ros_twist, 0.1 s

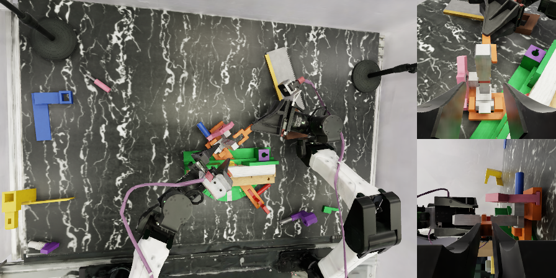R 459 -65 91, 19 98 0, 2 -1 -100, 13. L 381 35 123, 61 -77 -16, -78 -62 0, 44. Camera 458 179 723, -6 -18 -98, 2 -98 18

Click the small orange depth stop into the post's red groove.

right_twist: {linear: {x: 0.000, y: 0.000, z: 0.000}, angular: {x: 0.00, y: 0.00, z: 0.00}}
right_gripper: {position: 0.000}
left_twist: {linear: {x: 0.000, y: 0.000, z: 0.000}, angular: {x: 0.00, y: 0.00, z: 0.00}}
left_gripper: {position: 0.044}
